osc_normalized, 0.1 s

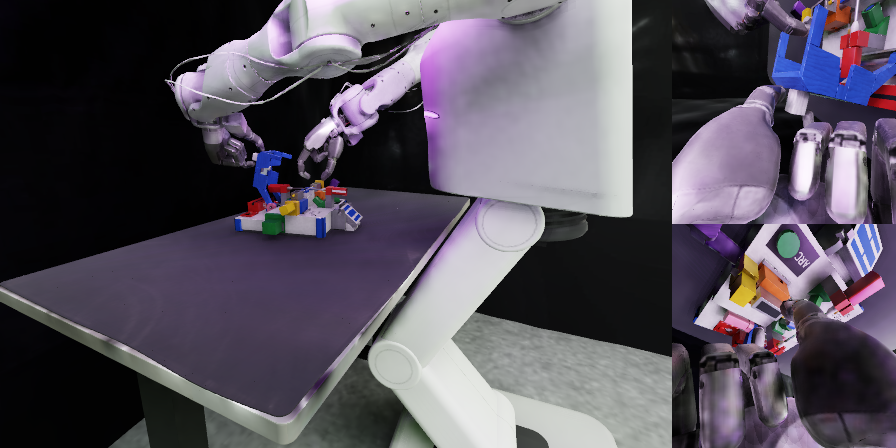R 483 -40 122, 2 10 -99, -98 -22 -4, 32, tips -40 -74 200, -37 -113 198, -18 -75 99, 1 -78 90, 19 -87 80. L 600 66 179, -38 -82 -43, 60 14 -79, 35, tips -46 74 198, -44 119 199, -17 75 101, 3 76 93, 21 82 84. Camera -30 775 243, 47 -85 -26, -88 -48 0

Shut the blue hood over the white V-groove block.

[0.000, 0.000, 0.000, 0.000, 0.000, 0.000, 0.26, 0.000, 0.000, 0.000, 0.000, 0.000, 0.000, 0.000, 0.000, 0.000, 0.000, 0.000, 0.000, 0.000, 0.000, 0.000, 0.000, -0.009, 0.001, 0.000, 0.000, 0.000, 0.23, 0.000, 0.000, 0.000, 0.000, 0.000, 0.000, 0.000, 0.000, 0.000, 0.000, 0.000, 0.000, 0.000, 0.000, 0.000]
